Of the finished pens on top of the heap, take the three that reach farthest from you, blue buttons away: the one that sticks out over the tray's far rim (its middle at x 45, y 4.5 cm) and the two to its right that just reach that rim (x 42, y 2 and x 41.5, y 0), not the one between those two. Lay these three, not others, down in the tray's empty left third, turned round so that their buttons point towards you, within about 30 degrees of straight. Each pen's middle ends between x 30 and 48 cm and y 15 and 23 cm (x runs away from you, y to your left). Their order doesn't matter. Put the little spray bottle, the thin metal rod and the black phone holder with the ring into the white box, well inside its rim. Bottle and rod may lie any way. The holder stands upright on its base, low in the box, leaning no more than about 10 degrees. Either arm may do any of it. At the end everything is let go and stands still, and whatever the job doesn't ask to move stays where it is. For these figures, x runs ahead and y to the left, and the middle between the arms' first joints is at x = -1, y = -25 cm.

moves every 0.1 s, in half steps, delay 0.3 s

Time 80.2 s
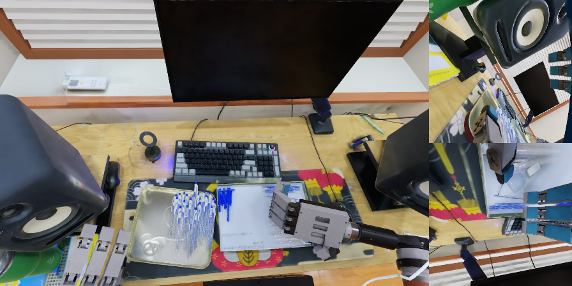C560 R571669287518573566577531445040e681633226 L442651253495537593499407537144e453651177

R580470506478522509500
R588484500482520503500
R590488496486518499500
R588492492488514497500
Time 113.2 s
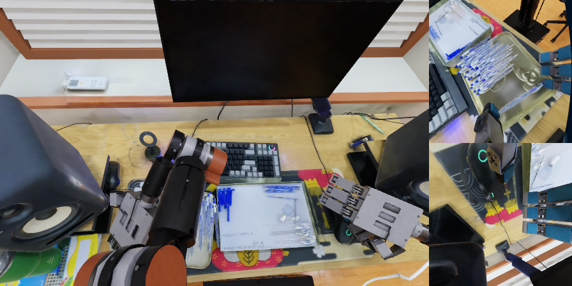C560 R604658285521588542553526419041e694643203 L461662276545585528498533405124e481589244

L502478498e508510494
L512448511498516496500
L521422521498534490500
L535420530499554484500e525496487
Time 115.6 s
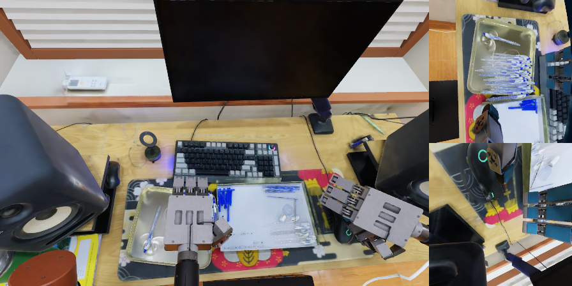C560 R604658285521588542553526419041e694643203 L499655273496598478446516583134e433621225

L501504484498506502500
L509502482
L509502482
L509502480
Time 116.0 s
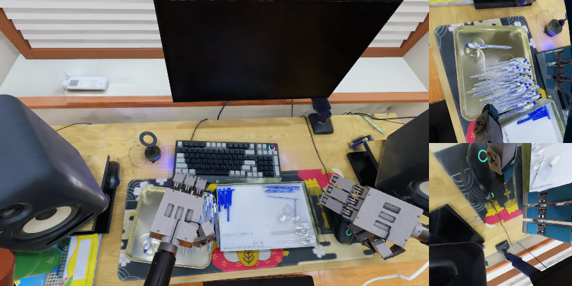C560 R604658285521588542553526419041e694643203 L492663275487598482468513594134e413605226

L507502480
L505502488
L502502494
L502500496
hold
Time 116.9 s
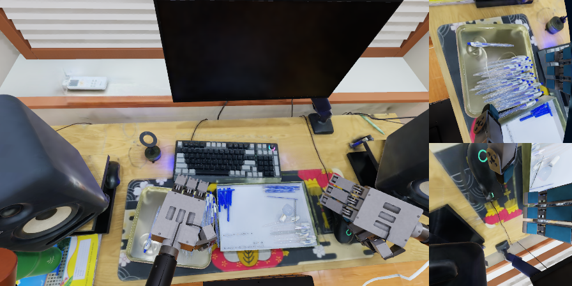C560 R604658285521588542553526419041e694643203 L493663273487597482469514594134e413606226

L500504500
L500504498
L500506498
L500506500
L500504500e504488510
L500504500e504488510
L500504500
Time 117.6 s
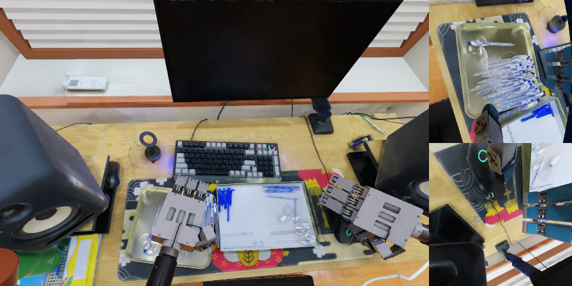C560 R604658285521588542553526419041e694643203 L493664273487597481469514594134e413606226

L500504500
L500504500
hold
L500504500
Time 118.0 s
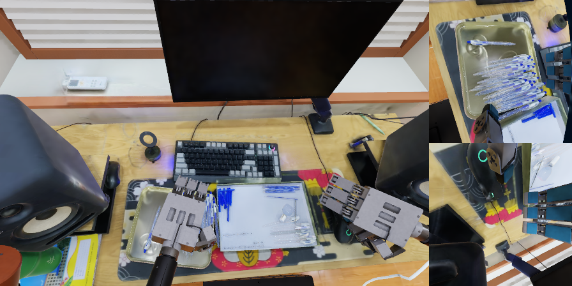C560 R604658285521588542553526419041e694643203 L493665273487597481469514594134e414605227

L500504500e504492508
L500506500e504490510
L500504502
hold
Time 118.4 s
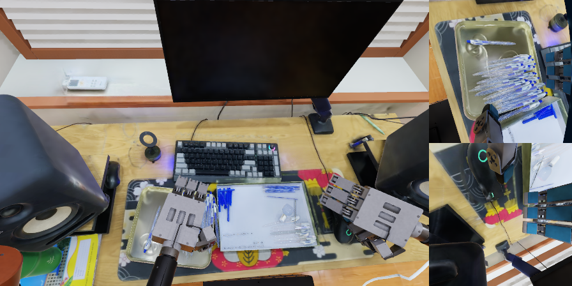C560 R604658285521588542553526419041e694643203 L493665272487597481469514594134e414605227

L500502500
L500504500
L500506500
L500506500
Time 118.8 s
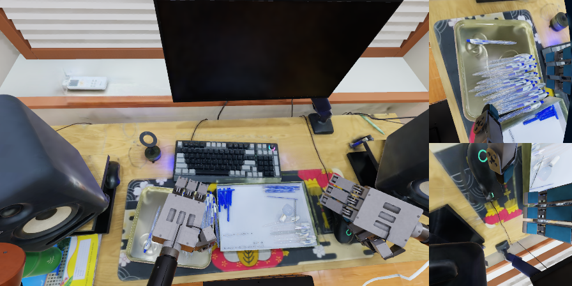C560 R604658285521588542553526419041e694643203 L493666272487597481469514594134e414604228

L500500500
L500500500
L500500500
L500498500
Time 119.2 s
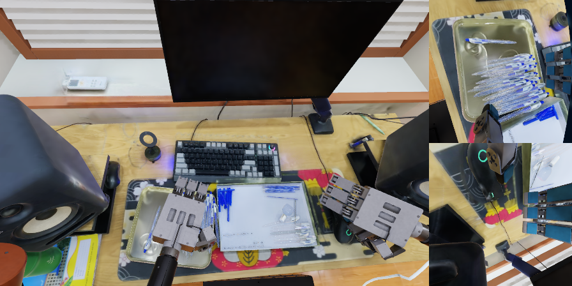C560 R604658285521588542553526419041e694643203 L493667273487598482469514594134e415604228

L498496500
hold
hold
hold
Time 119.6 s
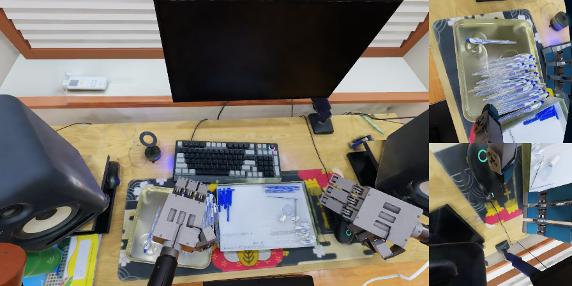C560 R604658285521588542553526419041e694643203 L493666272487597481469514594134e414604228

hold
L500502502
L500504502
L500502504
L500502506
L500502508
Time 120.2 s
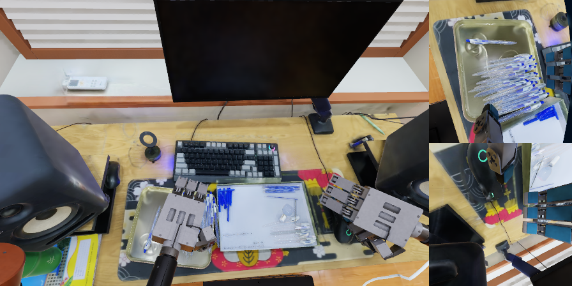C560 R604658285521588542553526419041e694643203 L492666273487597482469514594134e414604228

L500502508
L500502506
L500502504
L500502504
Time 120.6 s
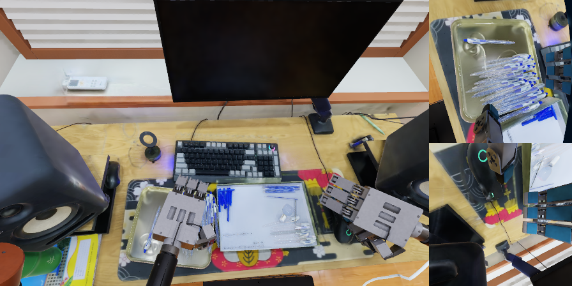C560 R604658285521588542553526419041e694643203 L493667274488598482469514594133e414604228

L498502506
L498502506
L498502504
L498502504
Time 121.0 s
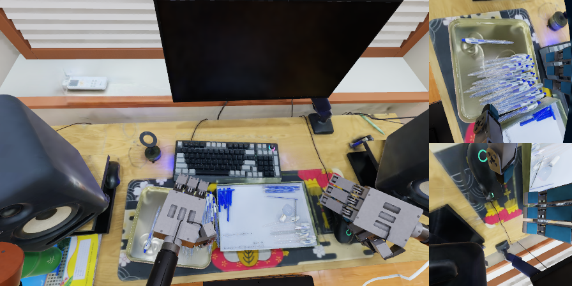C560 R604658285521588542553526419041e694643203 L493666275488598482469514594132e415604229

L498502504
L498500506
L498500504
L498502504
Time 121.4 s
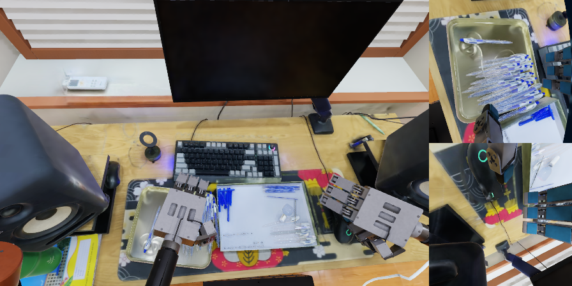C560 R604658285521588542553526419041e694643203 L493666276488598482470514594131e415603229

L498502504
L500502504
L500502506
L500502504
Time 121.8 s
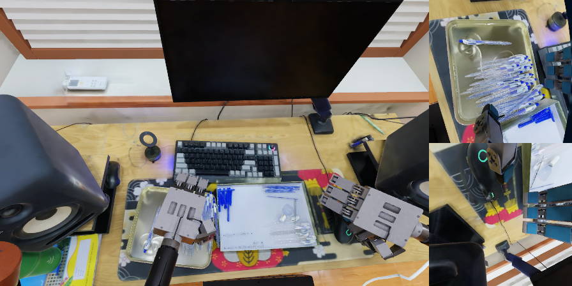C560 R604658285521588542553526419041e694643203 L493667277487597482469514594133e415603229

hold
L500502500
L500504500
L500504500
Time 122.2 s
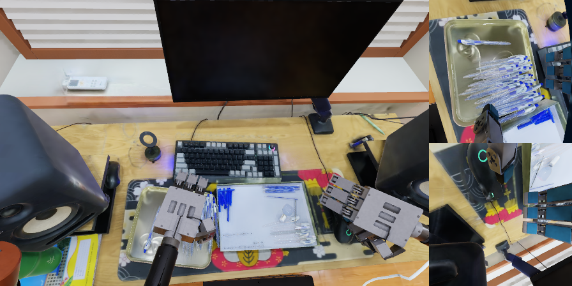C560 R604658285521588542553526419041e694643203 L492667278487597481469514594133e415603229

L500500500
hold
hold
hold
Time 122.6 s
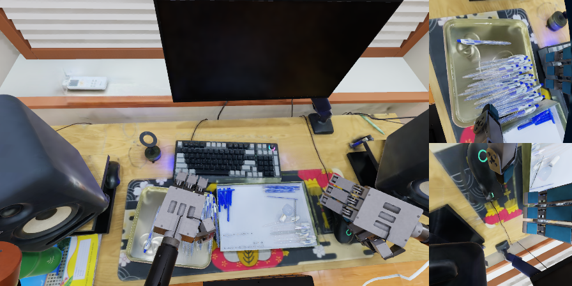C560 R604658285521588542553526419041e694643203 L492667278487597481469514594133e415603229

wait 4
L500494498
L498488496
L499488482500496496500
L499490468500494492500
L502498460500496492500
L500504458500496492500
L501508472
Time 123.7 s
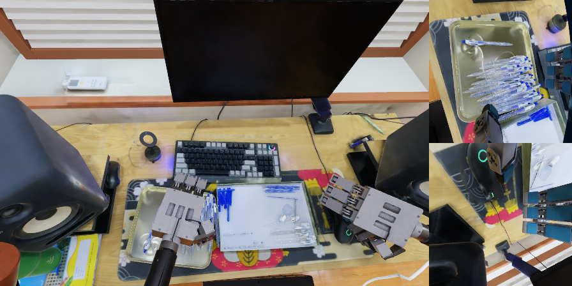C560 R604658285521588542553526419041e694643203 L492665275490598482468514594133e414603228

L500510490e506496506
L500506496e506492510
hold
hold
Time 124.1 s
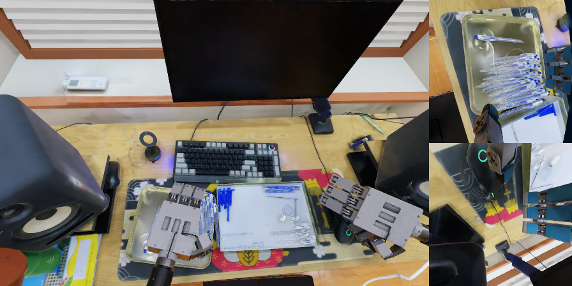C560 R604658285521588542553526419041e694643203 L492666268495598482466516593133e413606226

hold
L500502500
L500504500
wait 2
L500504500e506492510
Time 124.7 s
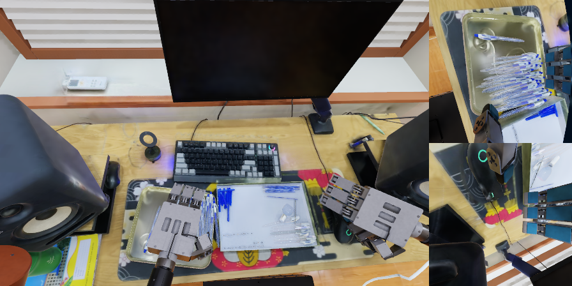C560 R604658285521588542553526419041e694643203 L492666268495598482466515593133e414605227

L500504500e506490510
L500502502
L500504500
L500500500
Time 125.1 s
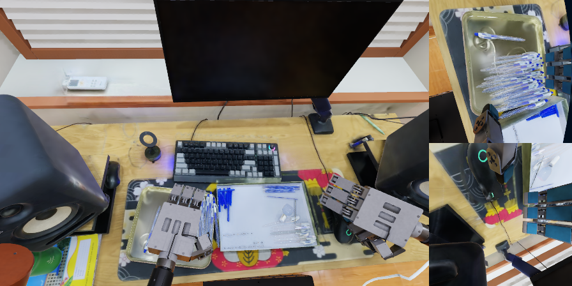C560 R604658285521588542553526419041e694643203 L492667268495598481466516593133e414605228

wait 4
L500500502
L500500506
L500500508
L500500506
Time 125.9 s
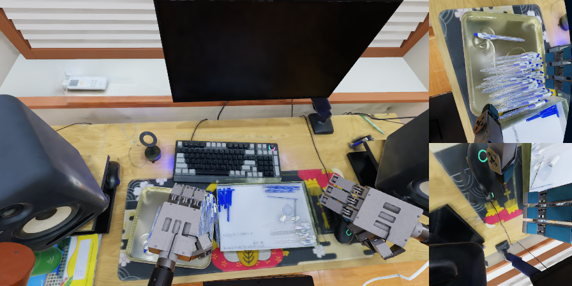C560 R604658285521588542553526419041e694643203 L492667268494598482466515593134e415604228

L498502506
L498502506
L498500506e504490508
L498500506e504488510
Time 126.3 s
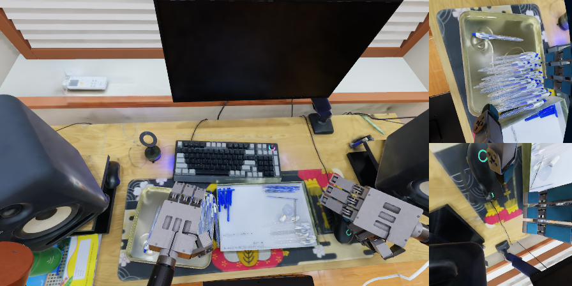C560 R604658285521588542553526419041e694643203 L493667269495598482466516593133e415604229

L498500506
L498500504
L500502504
L500502506
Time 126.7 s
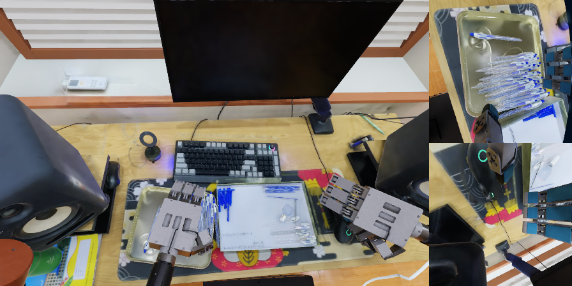C560 R604658285521588542553526419041e694643203 L493667270495598482466516593132e415602230

L498500506
L498500504
L498500504
L498500504
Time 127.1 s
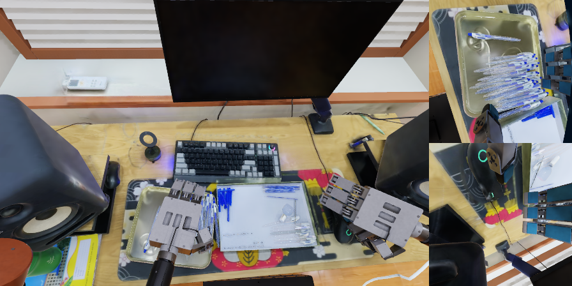C560 R604658285521588542553526419041e694643203 L493667272495598482467516593130e415602230

L498500504
L498500506
L498502506
hold
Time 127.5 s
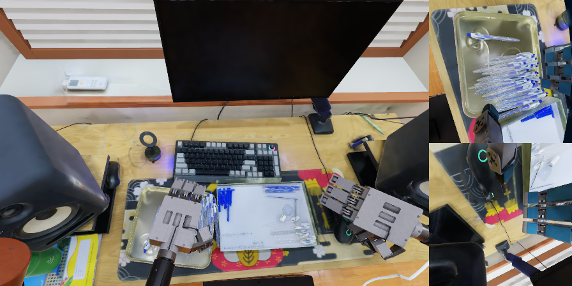C560 R604658285521588542553526419041e694643203 L493667272495598482467516593130e415601230

hold
L498500500
hold
L500500500
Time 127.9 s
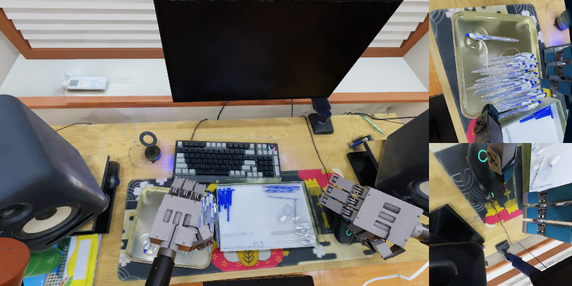C560 R604658285521588542553526419041e694643203 L493667273495598482466516593130e415601230

hold
L500498500
L500498498
hold
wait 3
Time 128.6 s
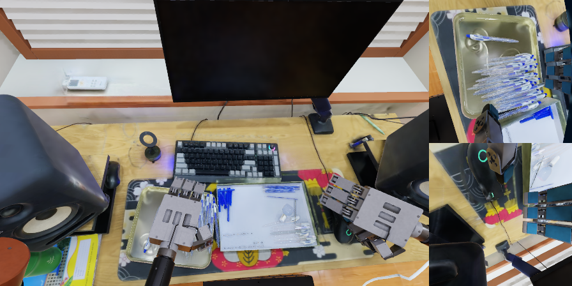C560 R604658285521588542553526419041e694643203 L492666273494598482466515593133e415601230

hold
L502498508500500504500
L503496516498498508500
L505496526497496512500
L506496534497498516500
